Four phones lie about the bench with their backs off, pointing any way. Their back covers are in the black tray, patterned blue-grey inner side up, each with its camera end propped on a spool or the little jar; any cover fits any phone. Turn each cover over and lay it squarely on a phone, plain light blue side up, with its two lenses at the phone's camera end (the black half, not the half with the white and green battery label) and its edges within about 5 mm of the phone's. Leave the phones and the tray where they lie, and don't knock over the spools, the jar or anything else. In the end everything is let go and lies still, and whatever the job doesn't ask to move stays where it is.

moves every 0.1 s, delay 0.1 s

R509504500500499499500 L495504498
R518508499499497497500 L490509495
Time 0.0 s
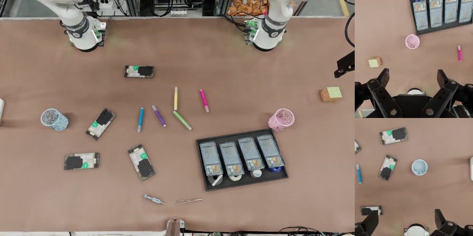C570 R350643343505599513400505506086e360595449 L623641332498600505400498505084e626596445

R530514498499495495500 L483515492499499500500
R540518497498494494500 L478520489
R545520498498493493500 L474523487498497500500
R546520499497493492500 L472525488498497499500
R546519501497493492500 L472525488498497499500
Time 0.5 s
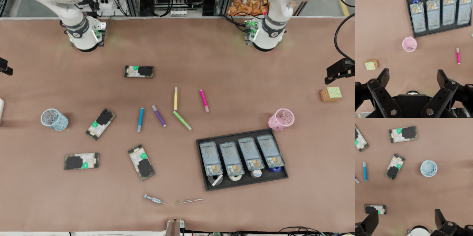C570 R359648342508599513400508501086e361595449 L619646330498600505400498505084e625596444

R545518502496493492500 L473524488498497499500
R545517504496492491500 L474524488497497499500
R545516505496492491500 L475523488497497499500
R545516505495492491500 L476524488497497499500
R545516505495492492500 L476524489498497498500
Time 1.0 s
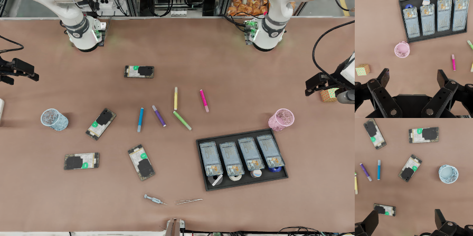C570 R375656340515598513402516492086e363595450 L608655325498600503400498502084e623597442

R545516505495493492500 L476524488498497498500
R545516506495493492500 L476524488498497498500
R544516505495493491500 L477524487497497498500
R544515505495493491500 L478524487497497497500
R543515505495493492500 L478523487497497497500
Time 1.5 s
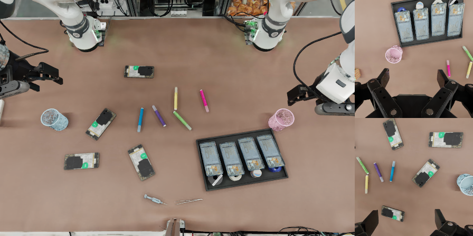C570 R393664339523597510405524482086e365595451 L597664320497600501400497500084e621598438

R544515504495493492500 L479523487497497497500
R544515504495492492500 L479523486497497496500
R544516503495492492500 L479524486497497496500
R544516501495493491500 L479524486497498496500
R544517500496493491500 L478524486497498497500
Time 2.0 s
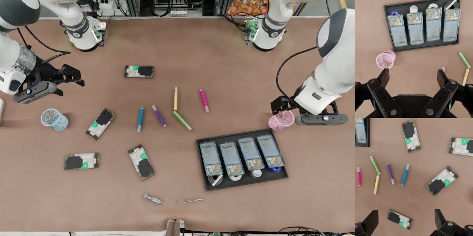C570 R408670339529595509409530473086e366595451 L589672316497600500400497497084e620600434

R545518499496493492500 L479523486497498497500
R545519497496493492500 L479523485497497497500
R546519496495493492500 L479523485496497497500
R546519496495493491500 L479522484496497497500
R545519497495493491500 L478522484496497497500
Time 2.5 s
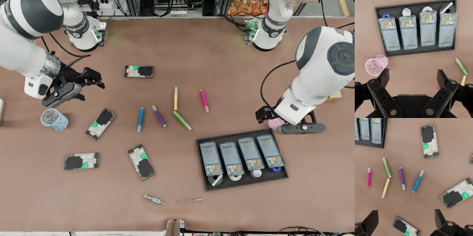C570 R424677339535593507414535464086e368596449 L580682312497600498400497495084e617602429

R545518497495493492500 L478522484497498497500
R545518497495493492500 L478522483497498497500
R545518497495494492500 L477521481497498497500
R545518497495494492500 L477521479496497497500
R545518497495494492500 L477521479496497497500
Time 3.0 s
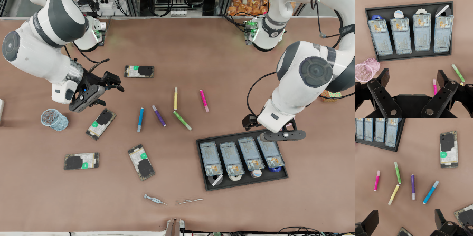C570 R441685337543590505421540454086e371597444 L570692309498600496400498492084e614606423

R545518496495493492500 L476521479496497497500
R545517496495493492500 L476521479496497497500
R546517496495494492500 L476521479496497497500
R547516495494494492500 L476521479496498497500
R547516494494494492500 L477521478496498498500
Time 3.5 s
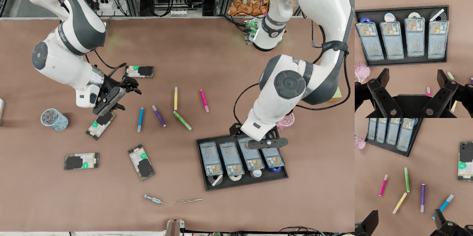C570 R457693337549587503428542445086e374600438 L561702304499600494401498490084e610611417

R548515493494494491500 L477522478496498498500
R548515492494494491500 L477522478496497498500
R548515491494494491500 L477522478496497497500
R549515491494494492500 L477522478496497497500
R550515491494494492500 L477522478496497497500
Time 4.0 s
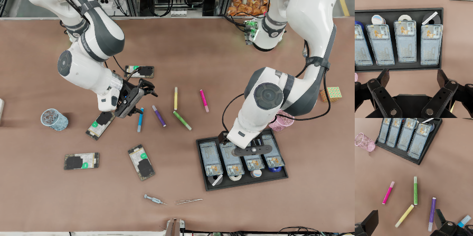C570 R473700337555584501436543437086e379604432 L552711300499600492401498488084e605618411

R550515491494494492500 L478523477496497498500
R550515491494494491500 L479524477496497498500
R550515491494495491500 L480524477496498497500
R550515491494495491500 L480524477496498497500
R550515491494495492500 L480525477497499497500
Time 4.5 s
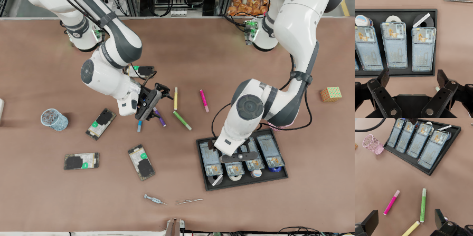C570 R489708336561580500444543429086e384610424 L544721296499600491401498485084e601626405

R547513491494495492500 L481523478497499497500
R538508491495496493500 L487517480497499497500
R533506491496497494500 L491514482497499497500
R528504492496498494500 L494510485497499497500
R526503493496498494500 L496507487497499497500
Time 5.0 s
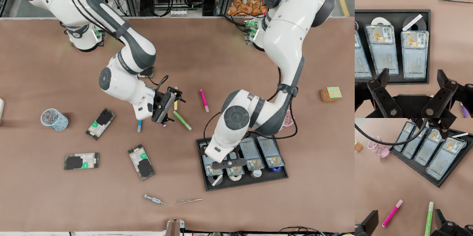C570 R501714335565576499450541424086e389617417 L538730292499600491401497486084e596635400

R524502494497498495500 L497506488497499497500
R519500495498499496500 L498503490497499496500
R517499494498500496500 L499503491497499496500
R516499495497500496500 L500503491497499496500
R516500495497499496500 L500503492497499497500
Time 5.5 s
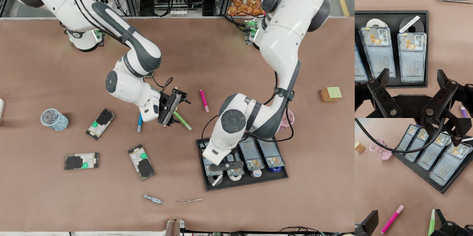C570 R507716334567575499453541422086e391620415 L536733291499600491401497486084e595638399

R517500496498499496500 L501504491497499497500
R515500496498499496500 L501503491497499497500
R513499495498500496500 L501502491497499497500
R511498495498500497500 L501501491497499497500
R510497496499500497500 L501500491497499497500
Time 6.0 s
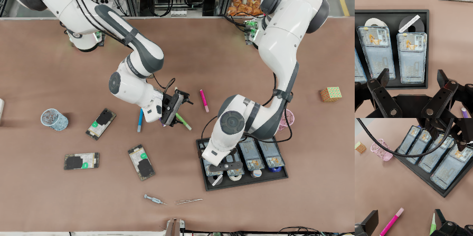C570 R509717334568574499454540421086e392622414 L536735290499600491401498486084e595639398

R509496497499500497500 L501500492497499497500
R509496497 L501500492497499497500
R509497497 L501500492497499497500
R509497497 L501499492497499497500
R507498497 L501499492497499497500
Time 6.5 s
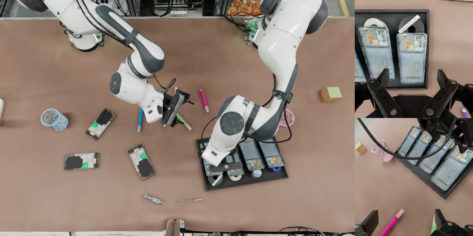C570 R510717333568573498455540420086e393622413 L536735290499600491401498486084e595640398

R506498497 L501499492497499497500
R505498498 L501498493497499497500
R504498498 L500499494497499497500
R503499499 L499499496
L500500498
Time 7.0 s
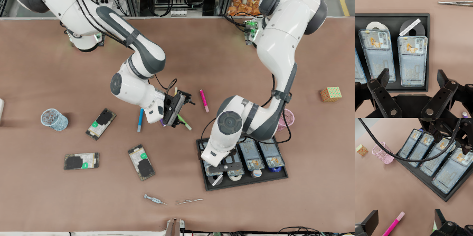C570 R512717333569572498455541420086e393623413 L536735289501599489401499485084e594641398

hold
hold
L502500500
hold
hold
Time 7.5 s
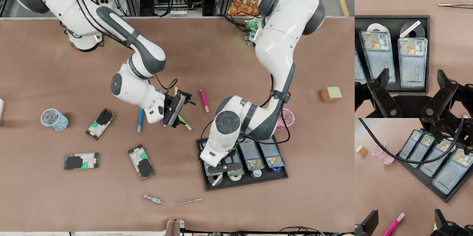C570 R512717333570572498456541420086e393623413 L536735288502599488401500484084e593641398

hold
L501509500
L501518499
L502530497501500501500
L502537494
L501531493
L500528492
L500523492500500502500
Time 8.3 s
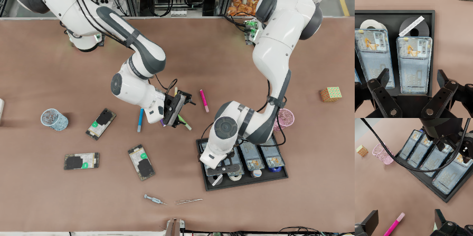C570 R512717333570572498456541420086e394623413 L537746288503599490401501484084e592646396

L500519493
L499514493
L499512494
L499510494
L499510495
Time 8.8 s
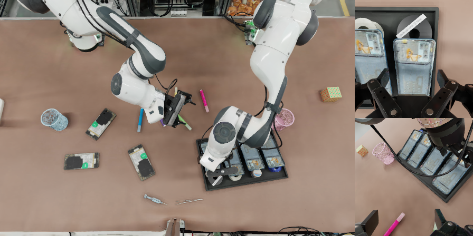C570 R512717333570572498456541420086e394623413 L537752287503599490401501484084e592651395

L499509495
L500507495
L500505496
L500503496
L500502496
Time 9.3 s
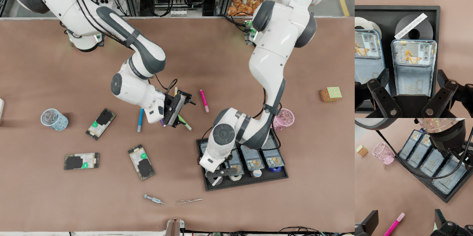C570 R512717333570572498456541420086e394623413 L537755287503599490401501484084e592653394

L500501496
L500502496
L500502497
L499502497
L500502497
L500503497
L500503496
L500503496
L499503496
L499502496
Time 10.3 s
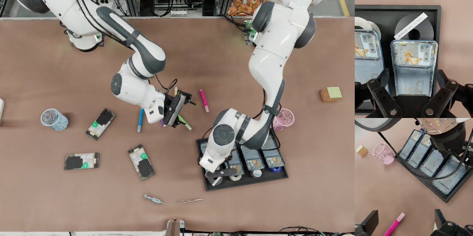C570 R512717333570572498456541420086e394623413 L537756287503599490401501484084e591654394

L499502497
L499502497
L500502497
L500502498
L500501498
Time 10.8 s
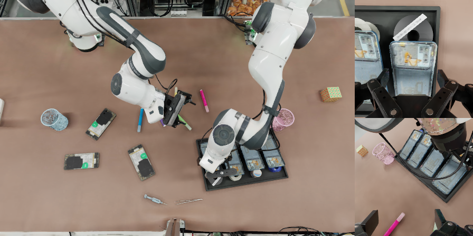C570 R512717333570572498456541420086e394623413 L537757286502599490401500484084e591655394

hold
hold
hold
hold
hold
hold
